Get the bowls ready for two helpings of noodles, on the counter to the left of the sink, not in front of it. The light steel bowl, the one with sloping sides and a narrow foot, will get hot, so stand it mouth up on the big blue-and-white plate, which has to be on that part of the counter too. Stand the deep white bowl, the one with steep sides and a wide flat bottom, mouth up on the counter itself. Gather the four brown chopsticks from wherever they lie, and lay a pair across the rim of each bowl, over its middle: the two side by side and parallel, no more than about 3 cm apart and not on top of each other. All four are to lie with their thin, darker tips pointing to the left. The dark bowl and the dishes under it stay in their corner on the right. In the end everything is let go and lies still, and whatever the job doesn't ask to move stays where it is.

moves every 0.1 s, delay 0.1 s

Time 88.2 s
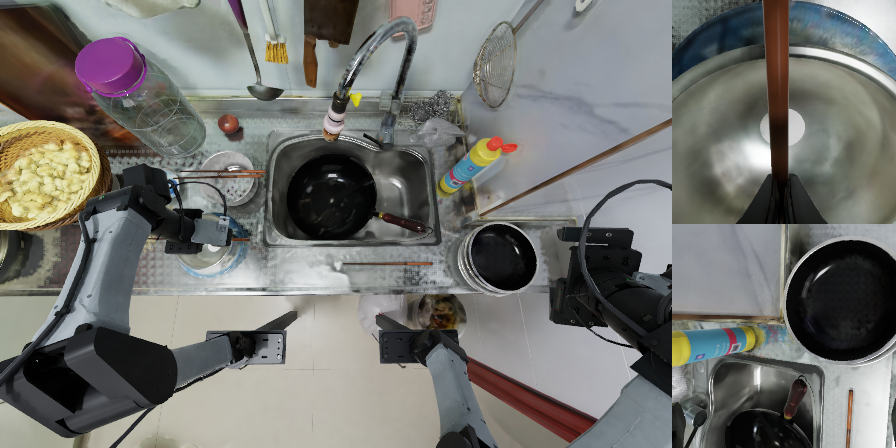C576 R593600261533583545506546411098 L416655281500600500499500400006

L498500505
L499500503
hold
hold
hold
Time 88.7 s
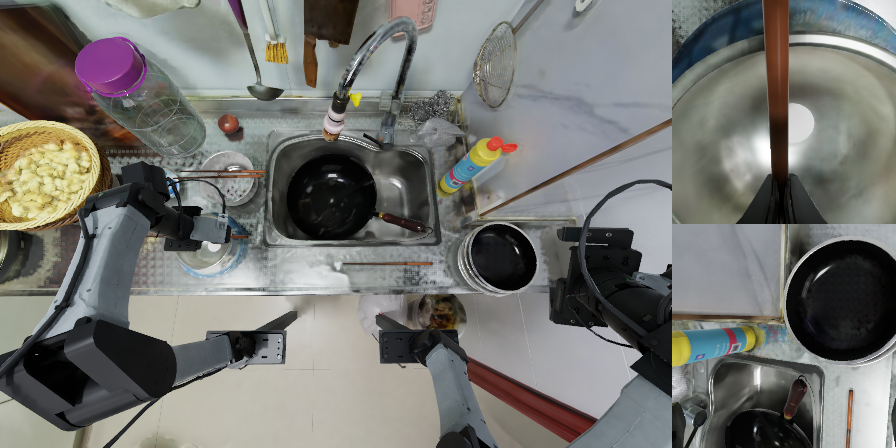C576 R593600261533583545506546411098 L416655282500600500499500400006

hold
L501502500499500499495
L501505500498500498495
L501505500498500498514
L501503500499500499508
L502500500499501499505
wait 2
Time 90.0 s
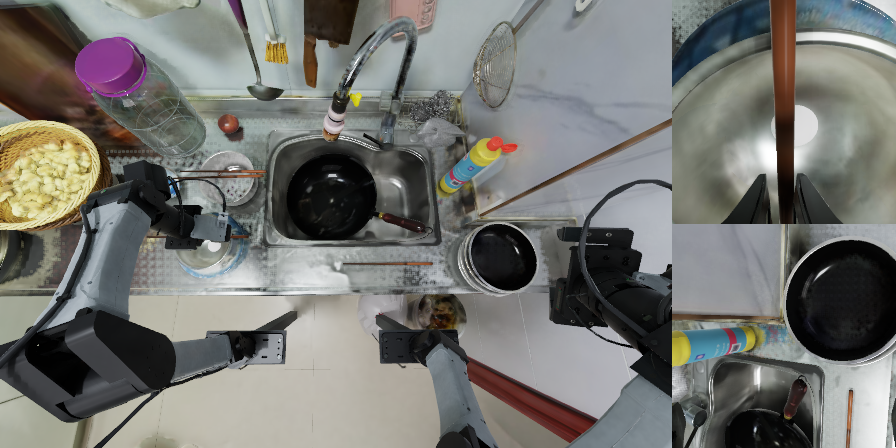C576 R593600261533583545506546411098 L415655283500600501499501400014

L501475499509500504500
L502482498507498502500
L503484498507496502500
L514483498508495501500
L524485496508493500500
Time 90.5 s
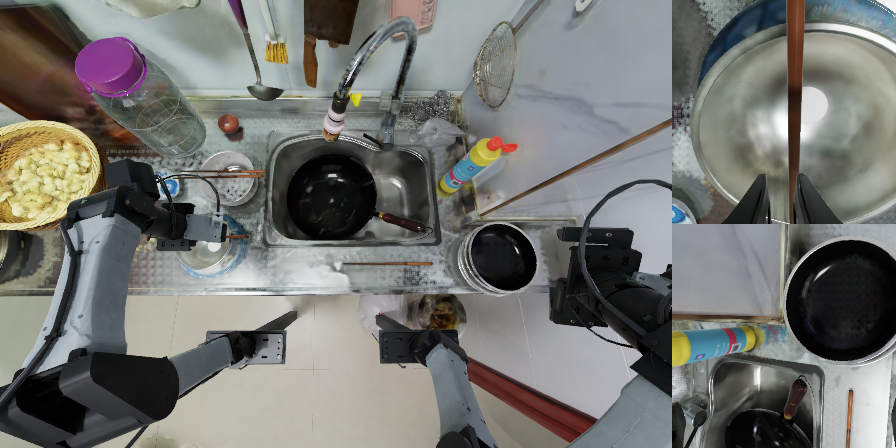C576 R593600261533583545506546411098 L415647283496599512500512401014

L543495493505495498500
L557504490503497496500
L568509489501499495500
L571510488501500495500
L573511487500500495516
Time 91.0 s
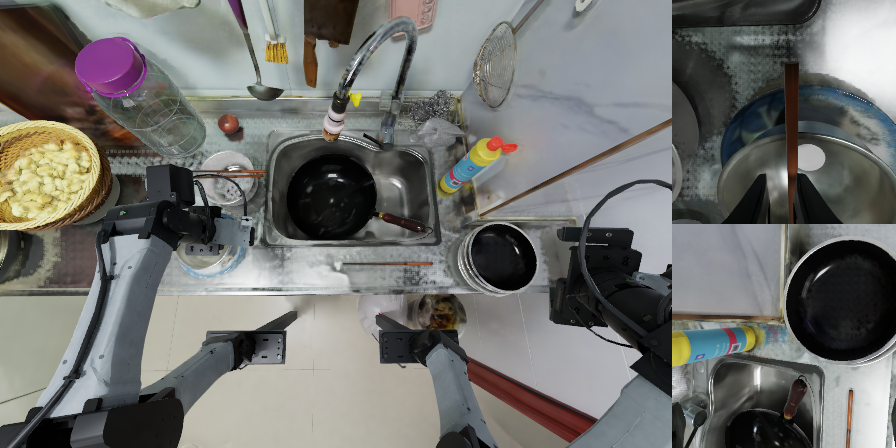C576 R593600261533583545506546411098 L441647281500599517494517402017

L572511486500500495516
L572511486499500495508
L571511485499499495500
L570513484497498496500
L569516484495497496500
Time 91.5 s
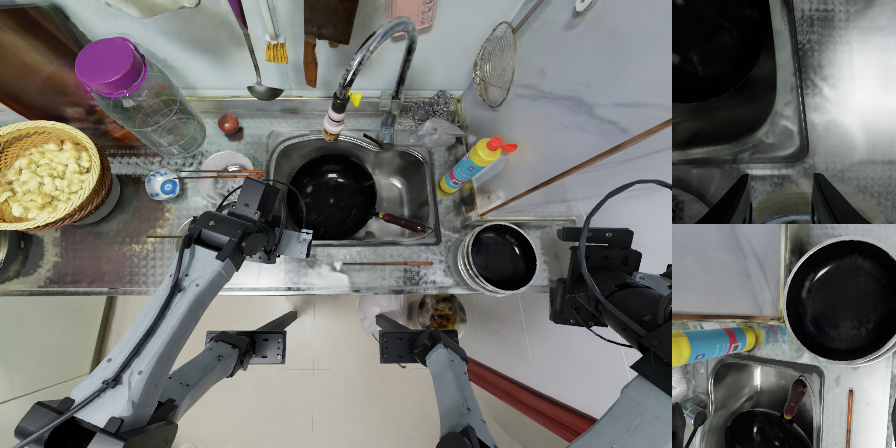C576 R593600261533583545506546411098 L473650276508599515485516402029

L568515486495495497500
L570509490497494497500
L571506491497492497500
L570507490497490497500
L569508490497488498500
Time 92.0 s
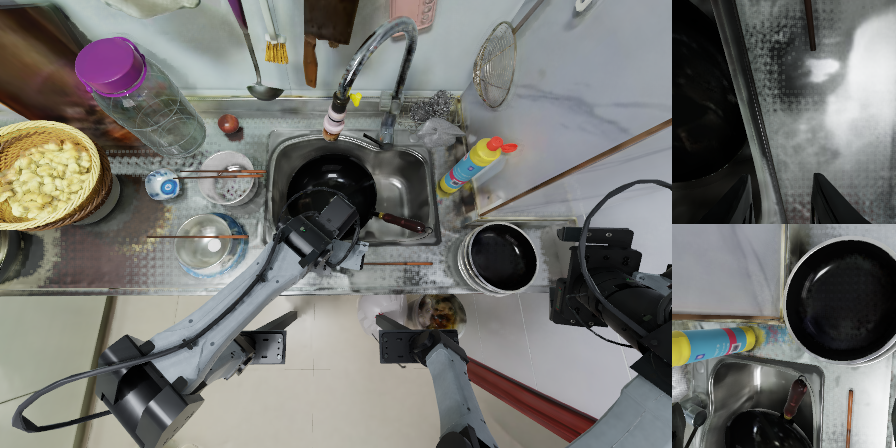C576 R593600261533583545506546411098 L499655271509599509484510402029

L568508489497487498500
L568508489497487499500
L567508489497487499500
L563508491498489499500
L557507492499491498500
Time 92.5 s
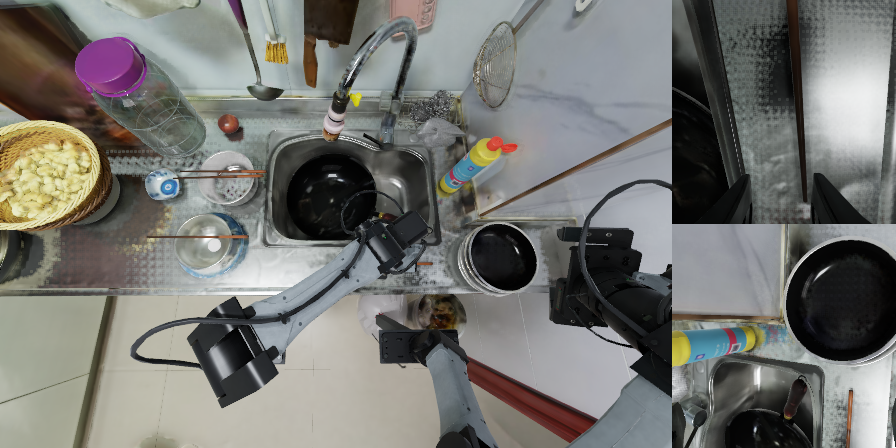C576 R593600261533583545506546411098 L529659268510599506493507400029

L541504495500493498500
L529502496500495498500
L514500497500496500500
L507501496
L503501495
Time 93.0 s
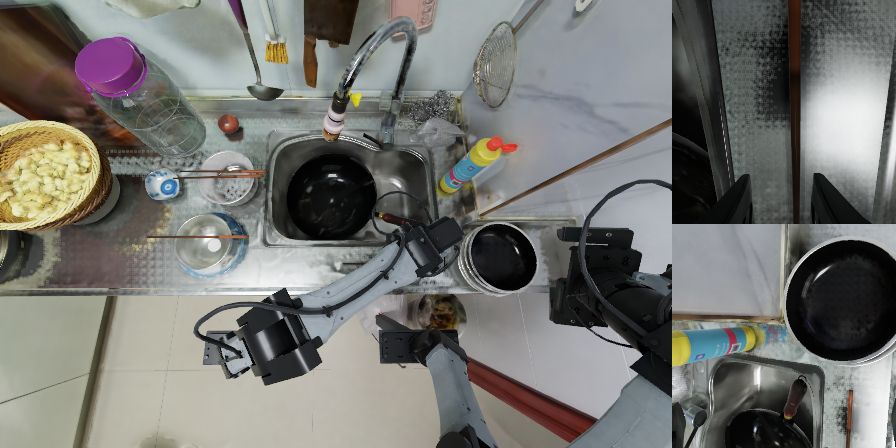C576 R593600261533583545506546411098 L540660268512599507498507400029

L502501495
L502501495
L502502495
L501502497
hold
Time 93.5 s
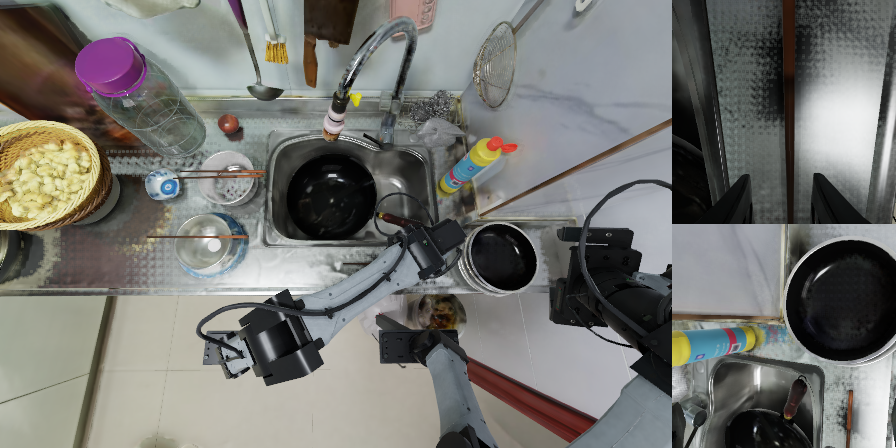C576 R593600261533583545506546411098 L541661266512599506499506400029

hold
hold
hold
L500503501
L500506501499500501500
L498515500498500503500
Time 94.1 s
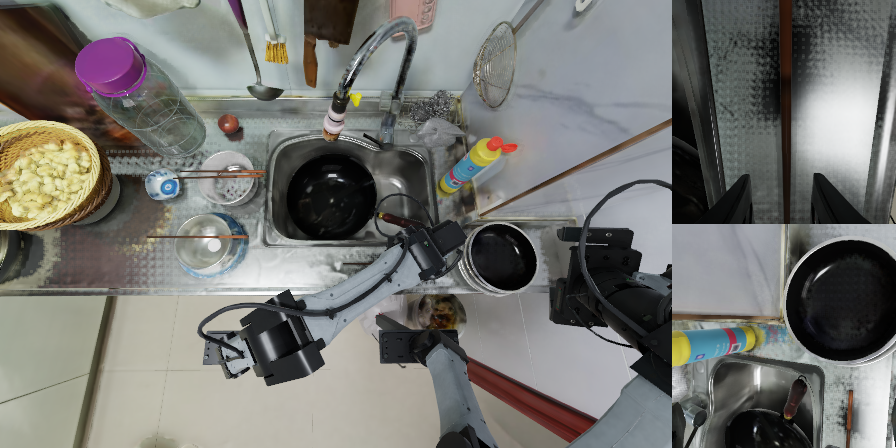C576 R593600261533583545506546411098 L541661266512599506499506400029

L499522500497500505500
L498527500497500506500
L499529500497500506500
L499524500497501505500
L500520500498501504500
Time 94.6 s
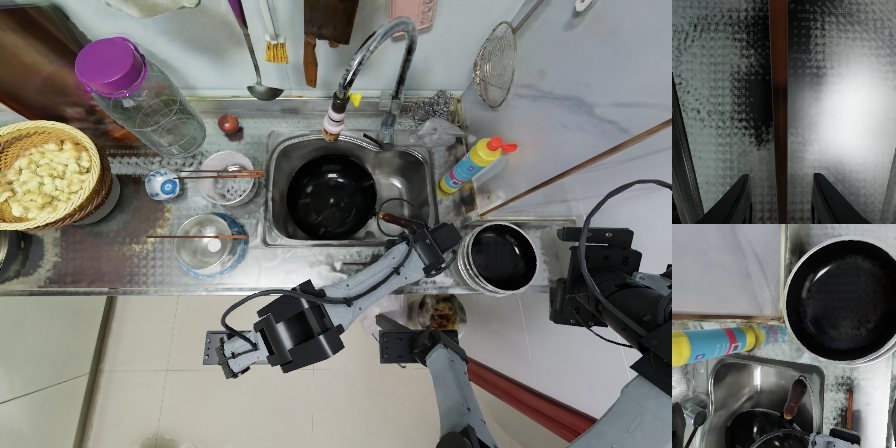C576 R593600261533583545506546411098 L540672266503600502499502400029

L501512501
L502508502
L502505502
L500505501
L499507500500501500484
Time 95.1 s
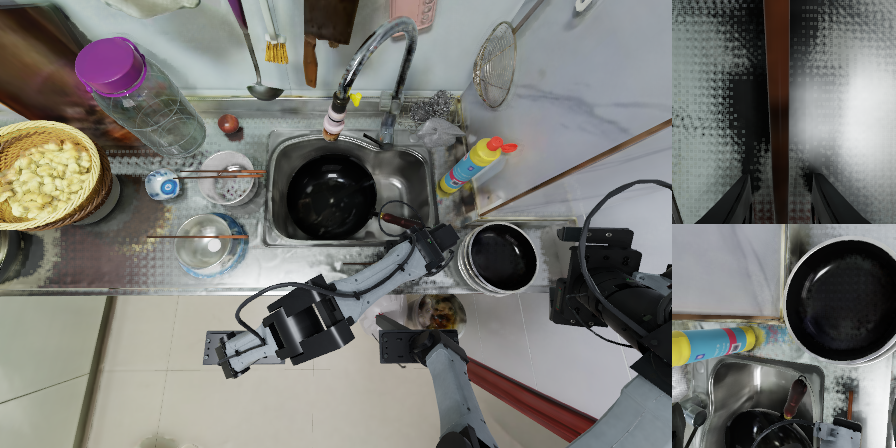C576 R593600261533583545506546411098 L541675266501600500499500400029

L498508499499500501484
L497508499499501501478
L497508499499501501485
L497508499500500501495
L497508500500500501495
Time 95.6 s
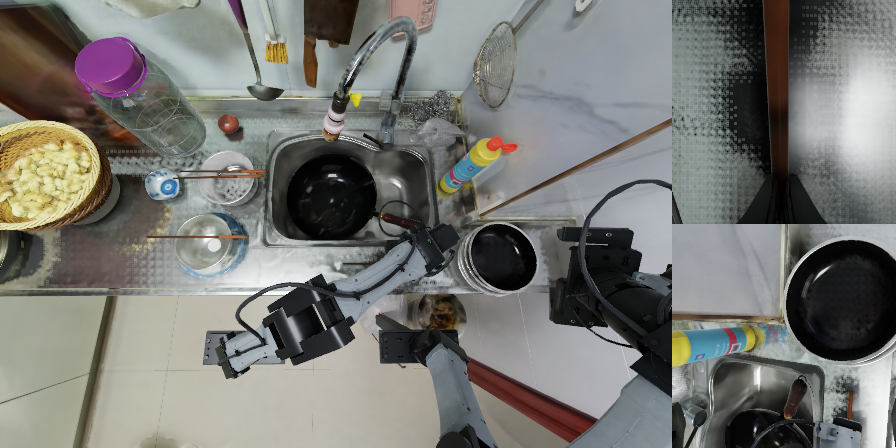C576 R593600261533583545506546411098 L541675266502600500499500400005

L496508499499500501495
L496505499
L495501498
L495491499501501499495
L495480499502500497495
L496470499503500496495
L498460500504500494495
L500458501504500492495
L501461501504500493495
L499471500503501495495
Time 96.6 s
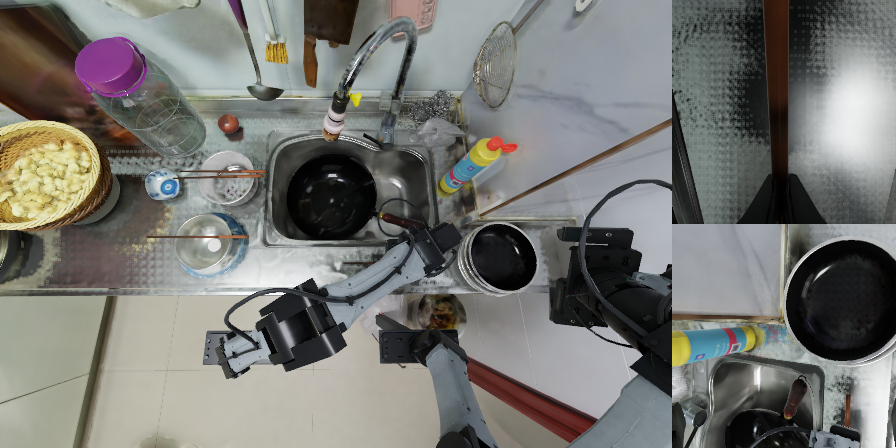C576 R593600261533583545506546411098 L541669266507600503499503400005

L497479500502500497495
L497481500502500497495
L497481499502500497495
L497481499502500497495
L496481499
L499483500502501497495
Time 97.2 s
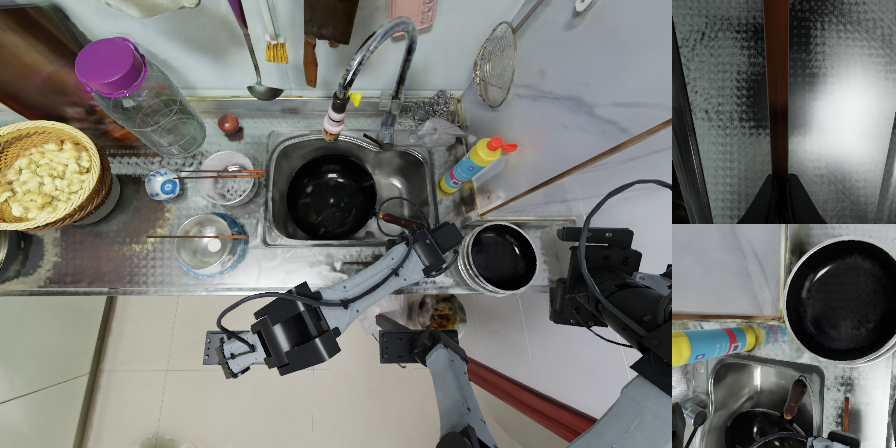C576 R593600261533583545506546411098 L541666266508600504499504400005

L499489500
L498498500
L498503499
L499503500
hold
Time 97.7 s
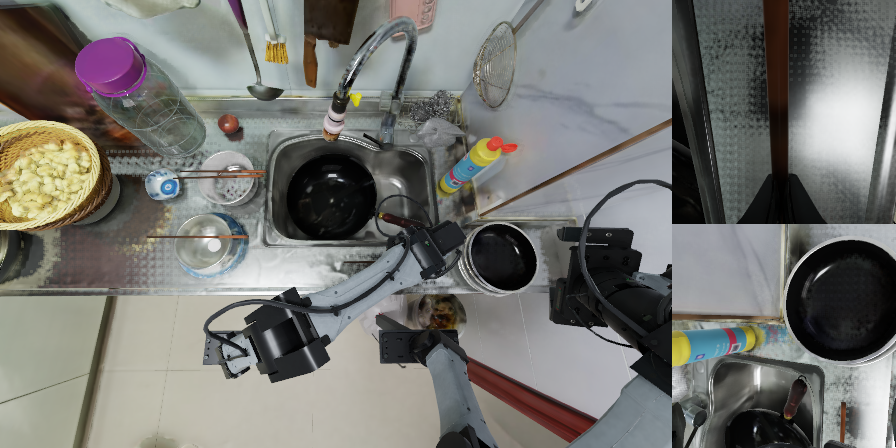C576 R593600261533583545506546411098 L541663266510599505499505400005

hold
L493499501
L487497501
L469489502499505501495
L455480504500510500495
L437471507500509499495
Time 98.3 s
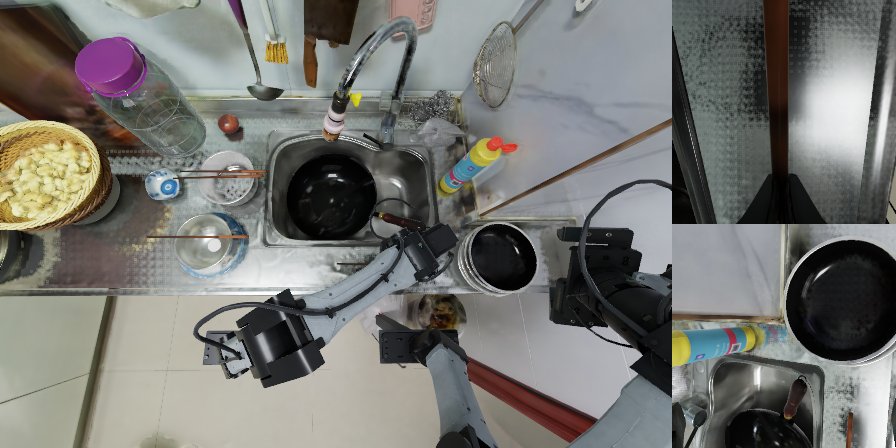C576 R593600261533583545506546411098 L532662265506600503495504400005

L426468507500508499495
L424469507500506498495
L425472507500506497495
L427478508501507497495
L427482509502508498495
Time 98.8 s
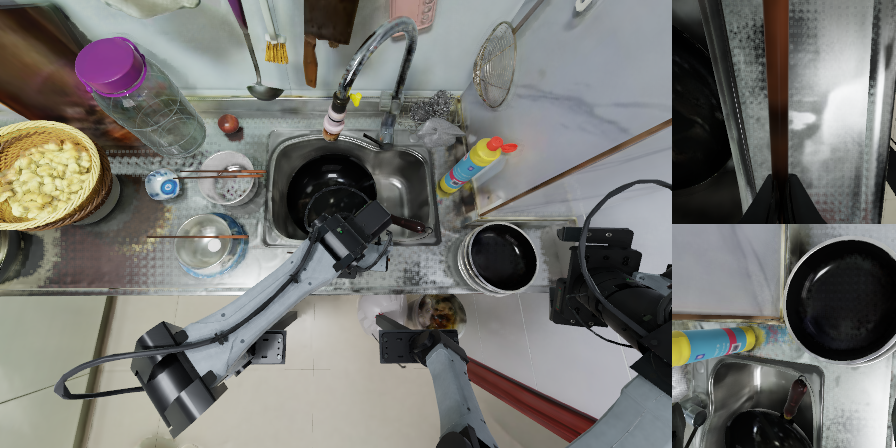C576 R593600261533583545506546411098 L498649269507600506491506401005

L426488508503509499495
L424493507504509500495
L422498506504508502495
L422500506504507503495
L421501507503506504495
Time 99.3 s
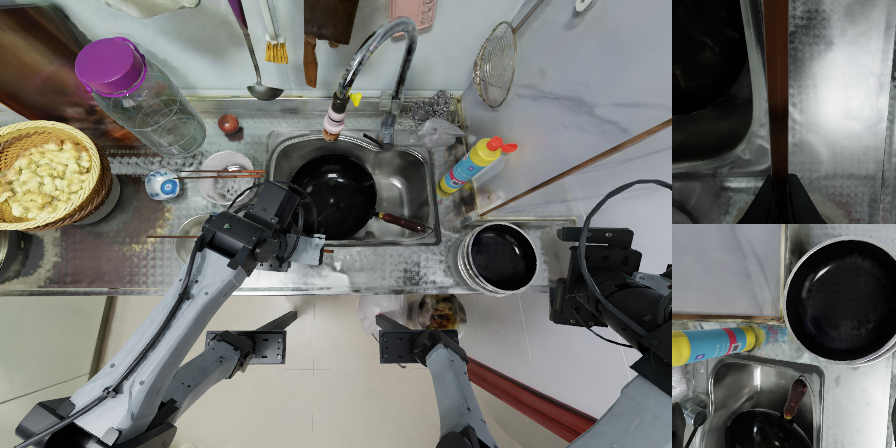C576 R593600261533583545506546411098 L464645274506599512491513401005

L420502507503505506495
L419502506502503506495
L418502505501501506495
L427505505499500505495
L436508507497499504495
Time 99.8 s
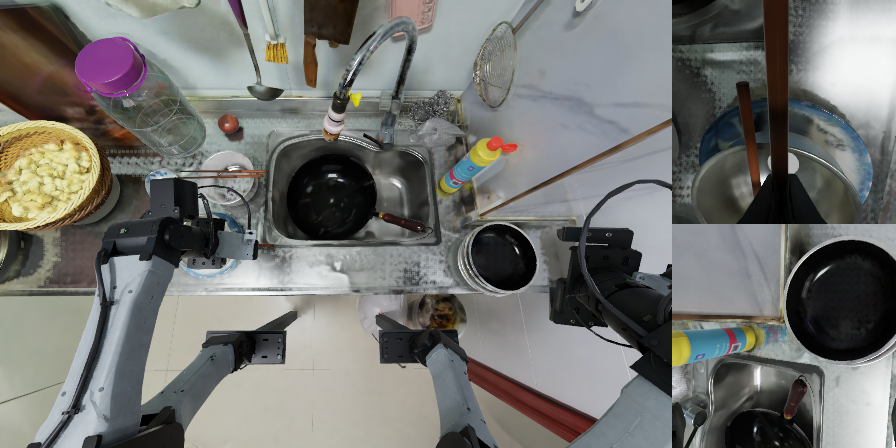C576 R593600261533583545506546411098 L429645275497599514497514401005

L454514509494500501495
L467516511494500499495
L482518511494501497495
L489518510494501497495
L493513510496500497495
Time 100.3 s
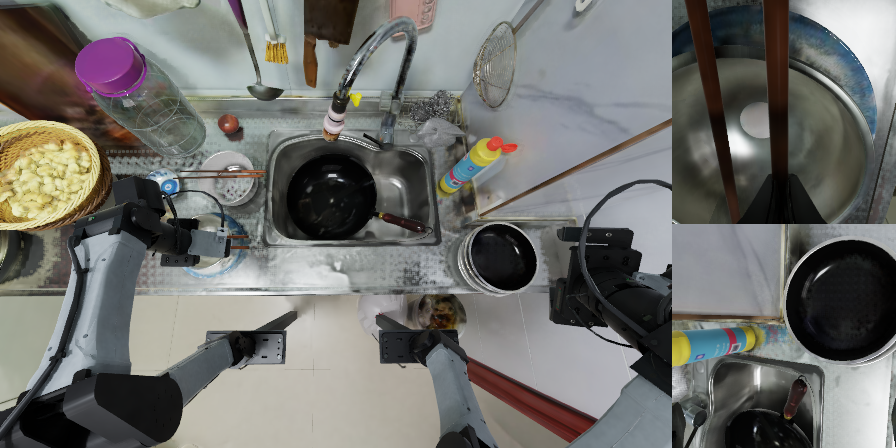C576 R593600261533583545506546411098 L417653274499600502498502400005

L494509511498500498495
L494504511
L494502511
L495500511
L495500511
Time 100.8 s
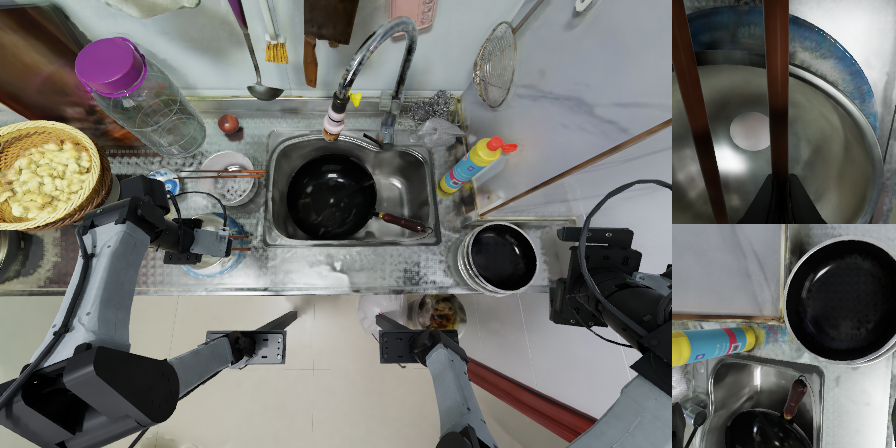C576 R593600261533583545506546411098 L417655274500600498497498400005

L495500511
L495500510
L496501507
L498500504
L500500503
L500500502
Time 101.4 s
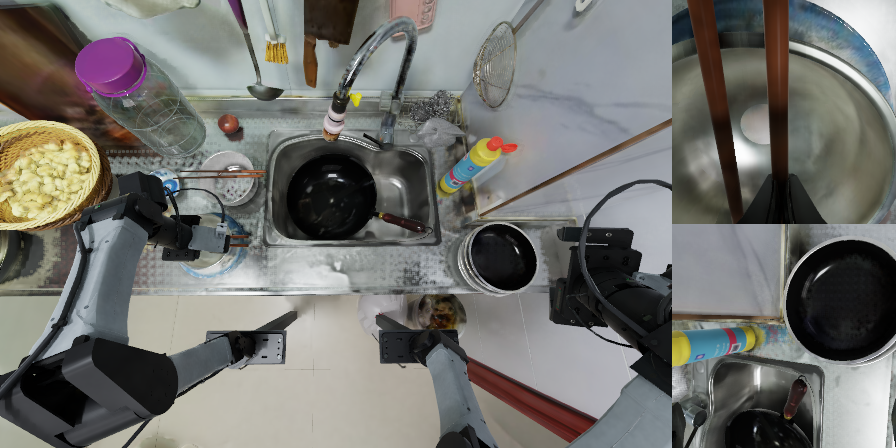C576 R593600261533583545506546411098 L415655277500600499498499400005

hold
hold
hold
hold
hold
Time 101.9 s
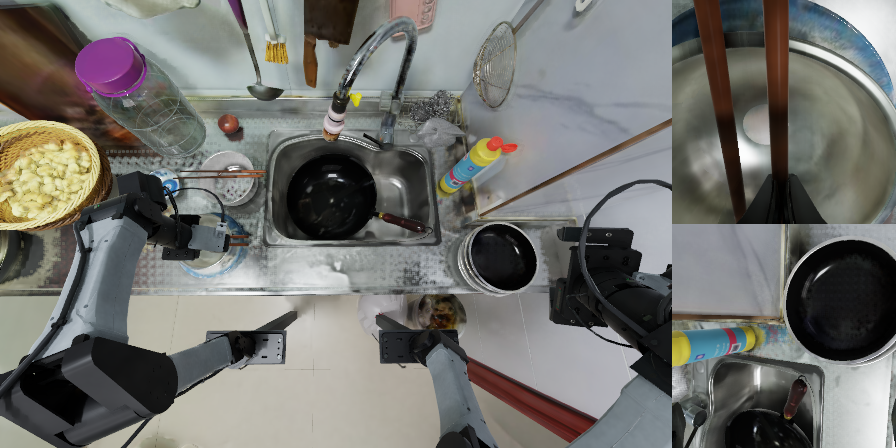C576 R593600261533583545506546411098 L416655277500600500498500400005

hold
L500503500499500500495
L500506500498500499495
L500505500498500499514
L501502499499500500508
L500500500500500500505
hold
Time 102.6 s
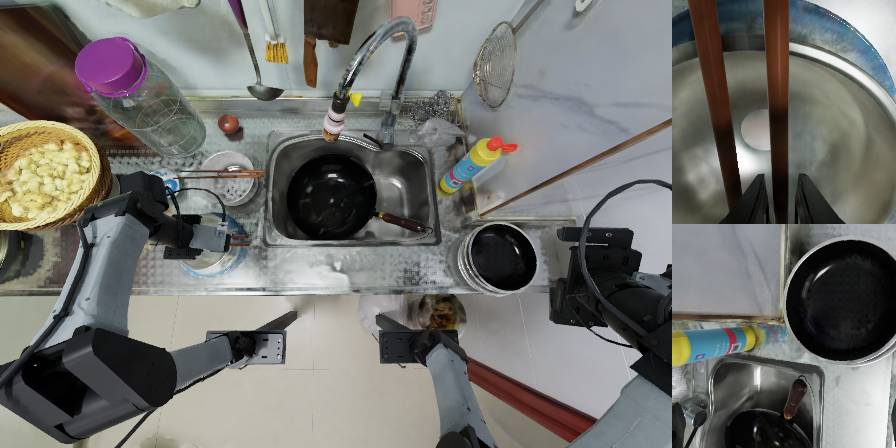C576 R593600261533583545506546411098 L416657277501600498498498400014

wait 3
L500486500506500503500
L500472501511500505500
L501471498510498505500
L503478494507497503500
L505482487502491500500
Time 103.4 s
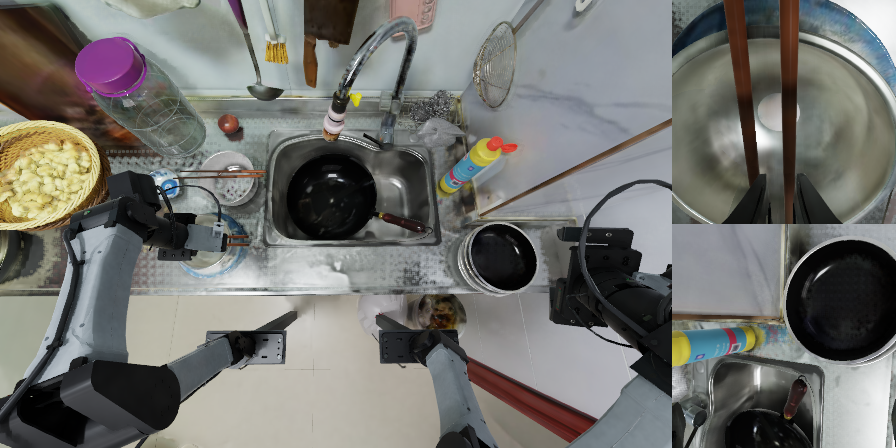C576 R593600261533583545506546411098 L415650278497600508498508400014

L508478482501485499500
L509462478502476499500
L509449479505470499500
L507438484509466500540
L505434488512465501540
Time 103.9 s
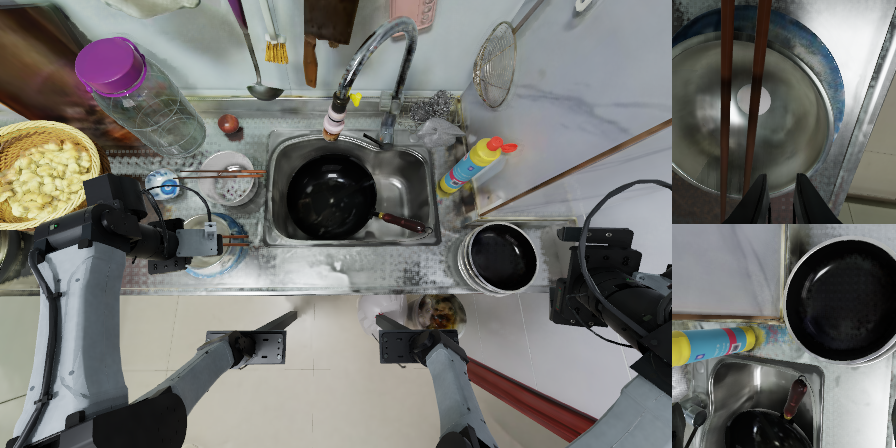C576 R593600261533583545506546411098 L419635270497600508523508403033

L502438494513469501540
L501445497513473500540
L500461499510480500534
L500473499508486500515
L501486497504491500500
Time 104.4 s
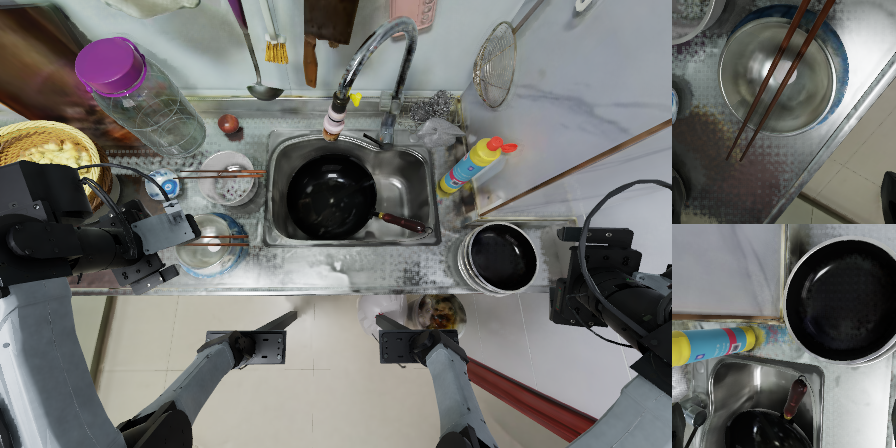C576 R593600261533583545506546411098 L418614270492597523548524416097

L502493495502494499500
L502497495501496499500
L502497495
L502497494
L502497494
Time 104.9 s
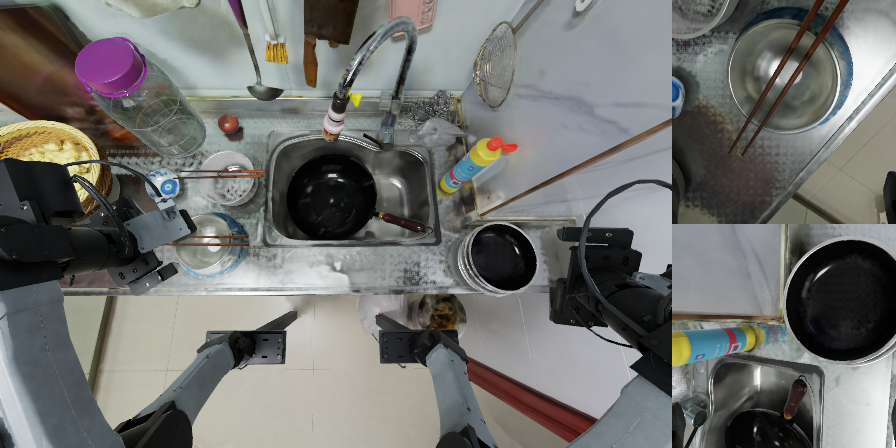C576 R593600261533583545506546411098 L418613270492597523552524418097

L502497496
L501498497
hold
hold
hold
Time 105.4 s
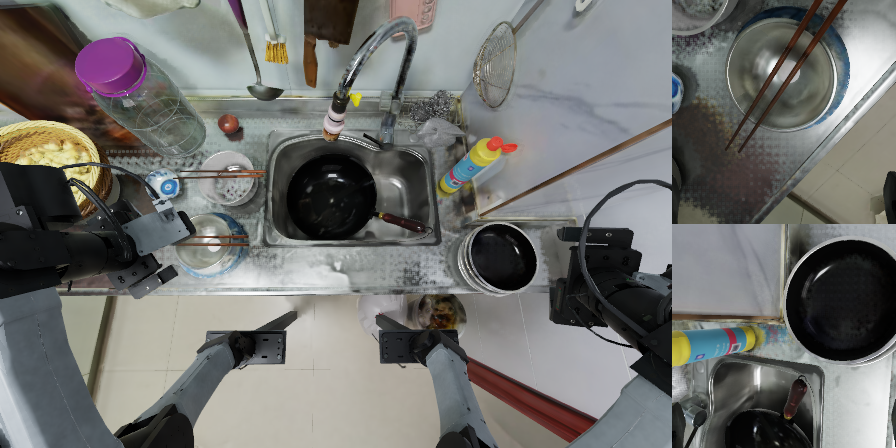C576 R593600261533583545506546411098 L419612269491597524553525419097

hold
hold
hold
hold
hold
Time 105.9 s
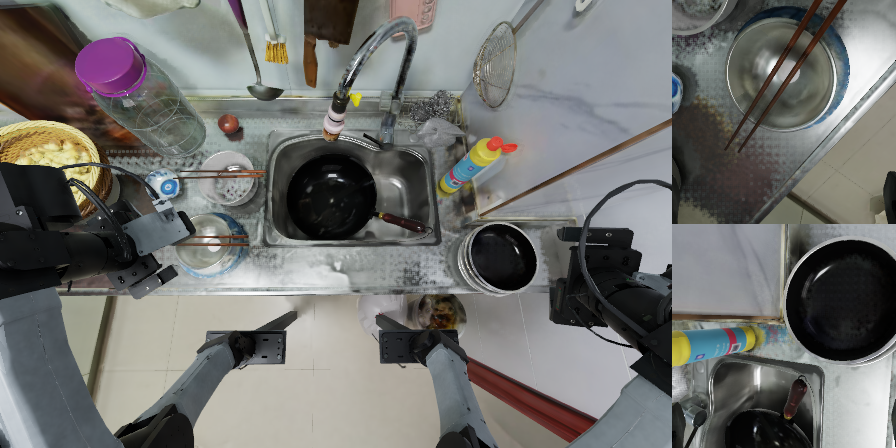C576 R593600261533583545506546411098 L419612269491597524553525419097

hold
hold
hold
hold
hold
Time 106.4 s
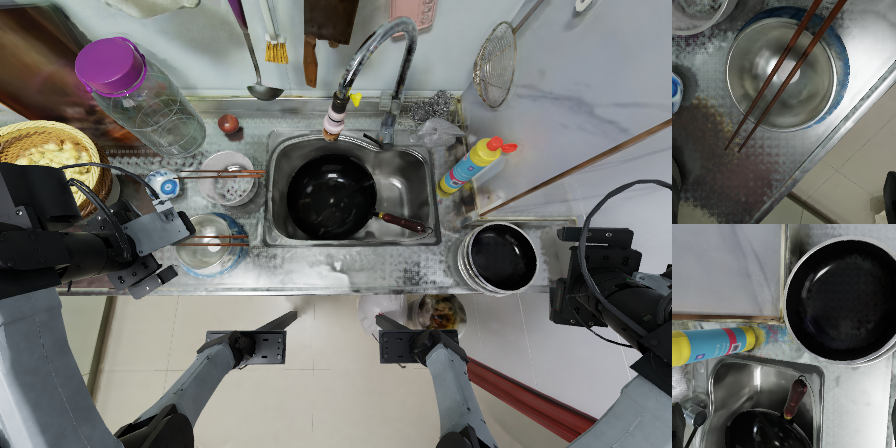C576 R593600261533583545506546411098 L419612269491597524553525419097

done
